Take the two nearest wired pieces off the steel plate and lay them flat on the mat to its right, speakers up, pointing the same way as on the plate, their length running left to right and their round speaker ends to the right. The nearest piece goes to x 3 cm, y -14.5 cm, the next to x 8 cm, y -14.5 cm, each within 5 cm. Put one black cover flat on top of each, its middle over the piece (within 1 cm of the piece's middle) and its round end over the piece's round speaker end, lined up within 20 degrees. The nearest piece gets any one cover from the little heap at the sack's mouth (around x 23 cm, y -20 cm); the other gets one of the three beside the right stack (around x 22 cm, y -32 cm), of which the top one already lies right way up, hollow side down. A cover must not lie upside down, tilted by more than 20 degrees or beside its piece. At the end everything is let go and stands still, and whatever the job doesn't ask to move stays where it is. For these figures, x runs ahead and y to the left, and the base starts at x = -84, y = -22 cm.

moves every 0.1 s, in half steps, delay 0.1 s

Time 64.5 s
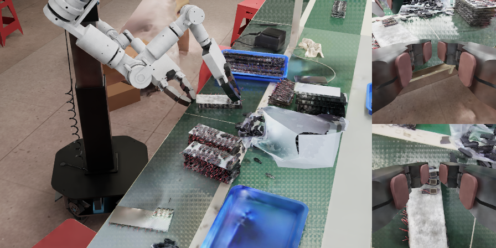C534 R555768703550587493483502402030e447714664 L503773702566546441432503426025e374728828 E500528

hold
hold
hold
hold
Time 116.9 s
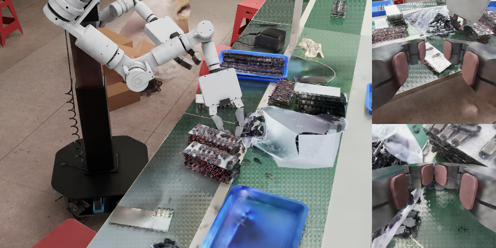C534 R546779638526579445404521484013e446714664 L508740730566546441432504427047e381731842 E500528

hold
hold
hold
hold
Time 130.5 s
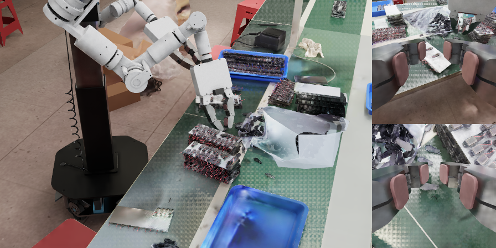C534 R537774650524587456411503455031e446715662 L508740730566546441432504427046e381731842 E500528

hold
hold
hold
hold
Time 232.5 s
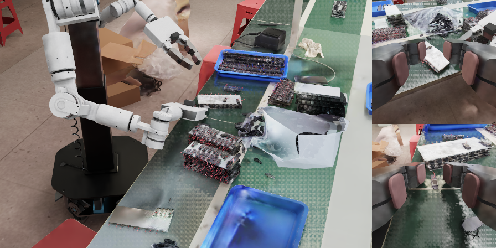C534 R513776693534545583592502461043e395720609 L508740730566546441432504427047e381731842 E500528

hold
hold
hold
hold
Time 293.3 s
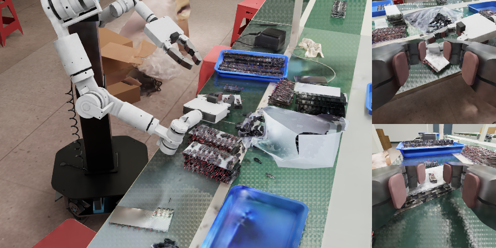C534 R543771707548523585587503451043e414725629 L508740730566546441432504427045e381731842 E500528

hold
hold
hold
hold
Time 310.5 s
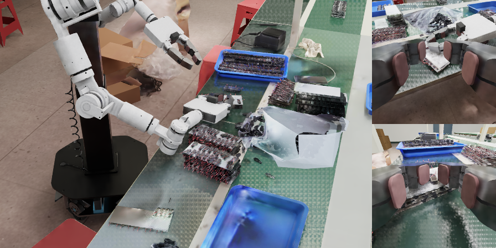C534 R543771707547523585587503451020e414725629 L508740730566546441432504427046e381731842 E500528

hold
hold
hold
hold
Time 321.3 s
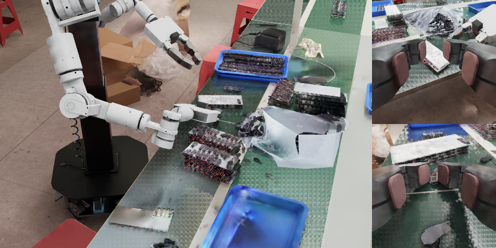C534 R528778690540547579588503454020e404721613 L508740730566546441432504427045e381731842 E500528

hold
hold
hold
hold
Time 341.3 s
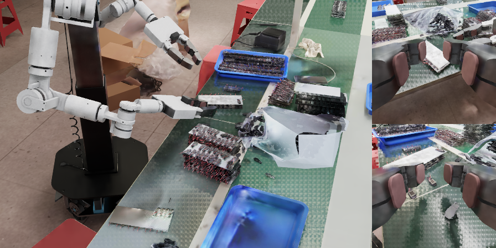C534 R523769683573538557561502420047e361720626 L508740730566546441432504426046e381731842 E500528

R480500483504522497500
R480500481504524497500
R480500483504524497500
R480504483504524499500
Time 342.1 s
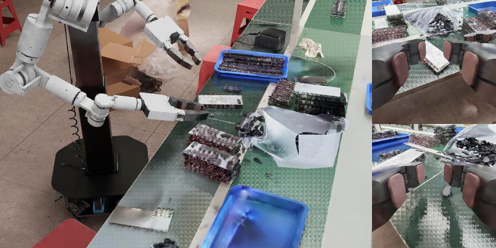C534 R516769675590532530531502405047e340712660 L508740730566546441432504427047e381731842 E500528

R491508489502516498500
R491508489502516498500
R491506489502514498500e492482545
R491506491502514498500e492484531
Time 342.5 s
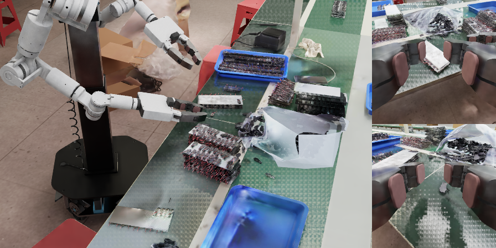C534 R515770672593530520521502402047e339709673 L508740730566546441432504427047e381731842 E500528

R493508493502514496500
R497506496502516496500
R497506492502516498500
R499504494502516498500e505484541
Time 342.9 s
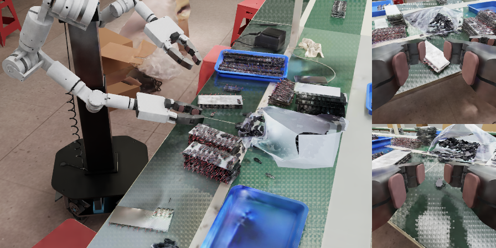C534 R513771670596528510510502401047e339705684 L508740730566546441432504427048e381731842 E500528

R499504494502514498500e503488527
R499504504502508498500
R500506498500506498500
R502506496500506498500
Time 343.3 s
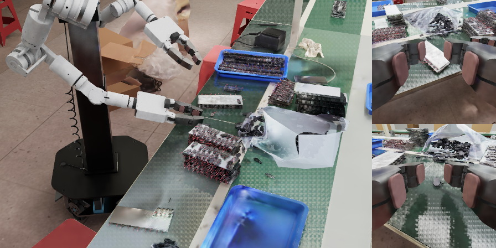C534 R513772669597526502502502400047e341702691 L508740730566546441432504427048e381731842 E500528

R502504498e500500500
R500504500502504500500
R500504498
R502504500500504498500
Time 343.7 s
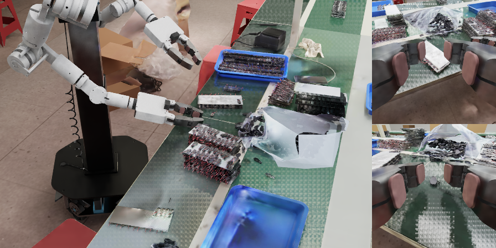C534 R513773667597525499498502400047e342702693 L508740730566546441432504427048e381731842 E500528

R500504498
R500504500502504500500
R502504498500504500500
R502502502500504498500
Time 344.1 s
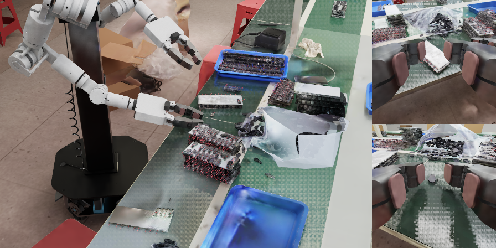C534 R513774666597525496495502400047e342702693 L508740730566546441432504427048e381731842 E500528

R500504500
R502504500500504500500
hold
hold
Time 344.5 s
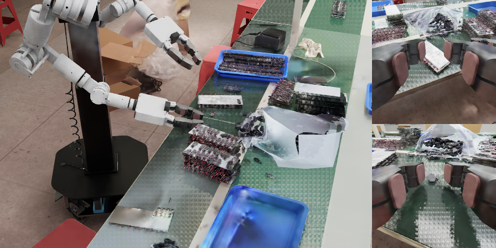C534 R513775666597525494494502400047e342702693 L508740730566546441432504427047e381731842 E500528

hold
hold
hold
hold
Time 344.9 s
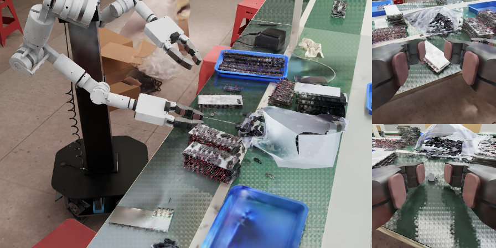C534 R513775666597525494494502400047e342702693 L508740730566546441432504427048e381731842 E500528

hold
hold
hold
hold
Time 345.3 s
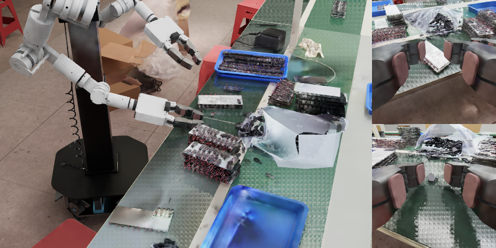C534 R513775666597525494494502400047e342702693 L508740730566546441432504427047e381731842 E500528

hold
hold
hold
hold
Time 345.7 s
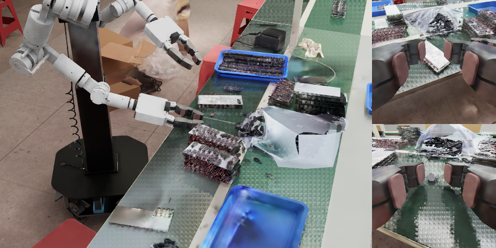C534 R513775666597525494494502400047e342702693 L508740730566546441432504427046e381731842 E500528

hold
hold
hold
hold
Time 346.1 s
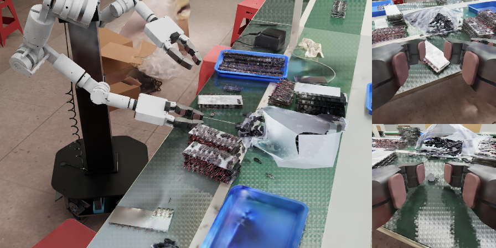C534 R513775666597525494494502400047e342702693 L508740730566546441432504427046e381731842 E500528

hold
hold
hold
hold
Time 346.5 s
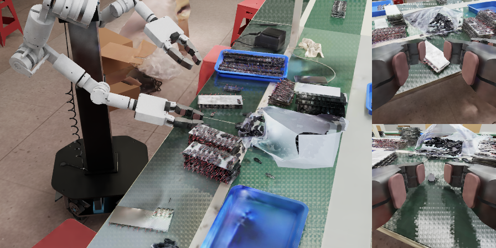C534 R513775666597525494494502400047e342702693 L508740730566546441432504427046e381731842 E500528

hold
hold
hold
hold
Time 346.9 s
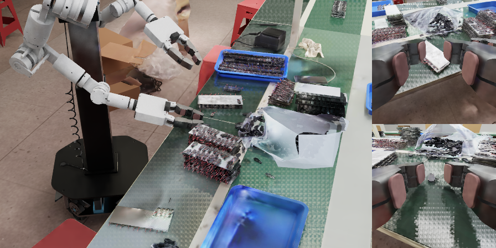C534 R513775666597525494494502400047e342702693 L508740730566546441432504427045e381731842 E500528

hold
hold
hold
hold
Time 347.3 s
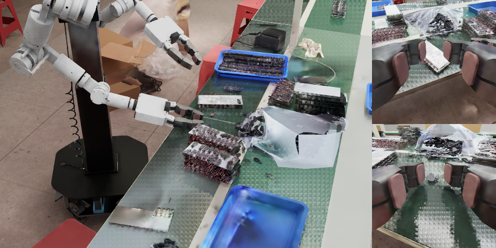C534 R513775666597525494494502400047e342702693 L508740730566546441432504427045e381731842 E500528

hold
hold
hold
hold
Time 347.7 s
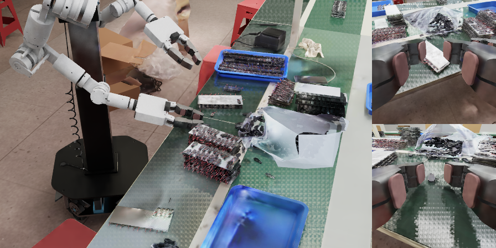C534 R513775666597525494494502400047e342702693 L508740730566546441432504427045e381731842 E500528

hold
hold
hold
hold
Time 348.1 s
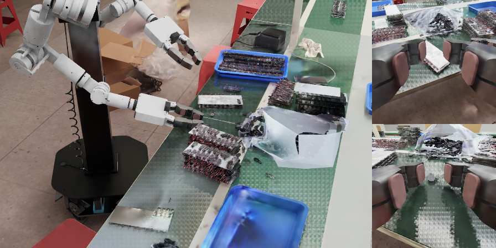C534 R513775666597525494494502400047e342702693 L508740730566546441432504427045e381731842 E500528

hold
hold
hold
hold
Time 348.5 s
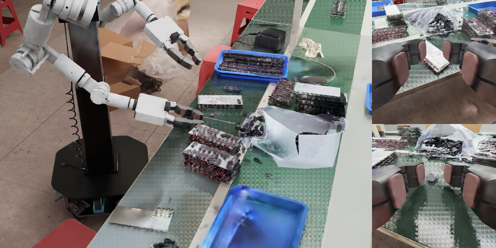C534 R513775666597525494494502400047e342702693 L508740730566546441432504427045e381731842 E500528

hold
hold
hold
hold
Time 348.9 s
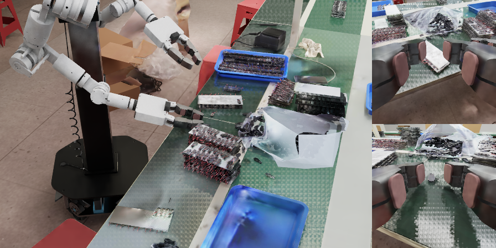C534 R513775666597525494494502400047e342702693 L508740730566546441432504427045e381731842 E500528

hold
hold
hold
hold
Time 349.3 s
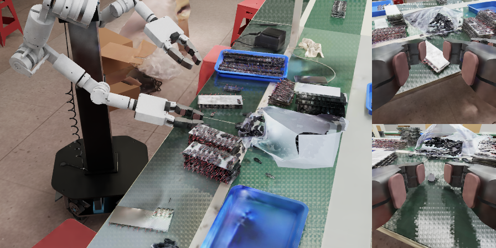C534 R513775666597525494494502400047e342702693 L508740730566546441432504427046e381731842 E500528

hold
hold
hold
hold
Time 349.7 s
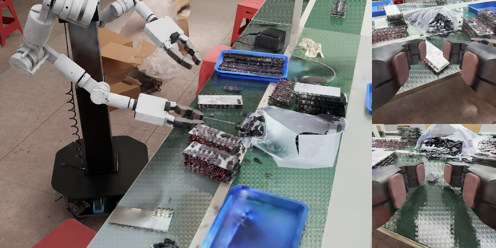C534 R513775666597525494494502400047e342702693 L508740730566546441432504427046e381731842 E500528

hold
hold
hold
hold
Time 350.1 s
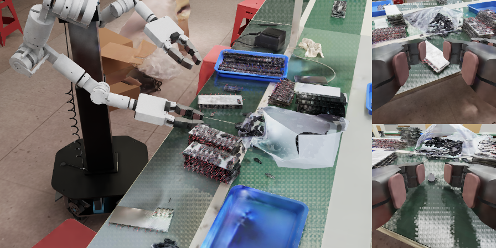C534 R513775666597525494494502400047e342702693 L508740730566546441432504427046e381731842 E500528

hold
hold
hold
hold
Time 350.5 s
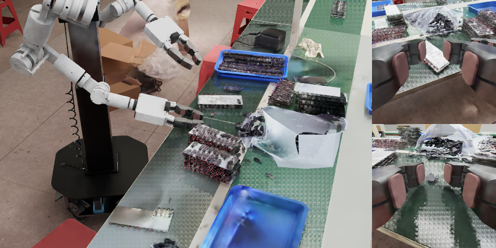C534 R513775666597525494494502400047e342702693 L508740730566546441432504427046e381731842 E500528

hold
hold
hold
hold
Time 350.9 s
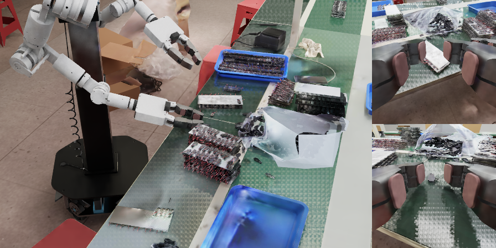C534 R513775666597525494494502400047e342702693 L508740730566546441432504427047e381731842 E500528

hold
hold
hold
hold
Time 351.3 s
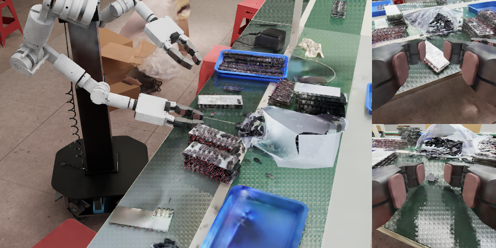C534 R513775666597525494494502400047e342702693 L508740730566546441432504427047e381731842 E500528

hold
hold
hold
hold
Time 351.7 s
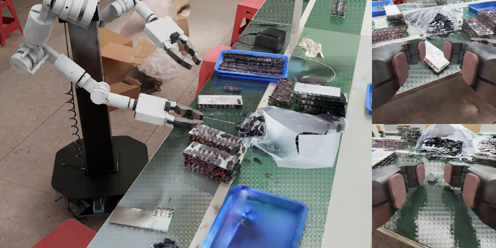C534 R513775666597525494494502400047e342702693 L508740730566546441432504427047e381731842 E500528

hold
hold
hold
hold
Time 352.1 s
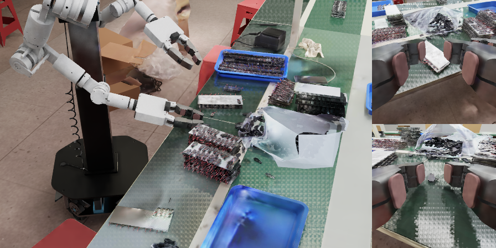C534 R513775666597525494494502400047e342702693 L508740730566546441432504427047e381731842 E500528

hold
hold
hold
hold
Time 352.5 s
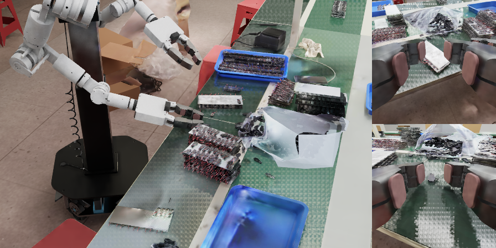C534 R513775666597525494494502400047e342702693 L508740730566546441432504427048e381731842 E500528

hold
hold
hold
hold
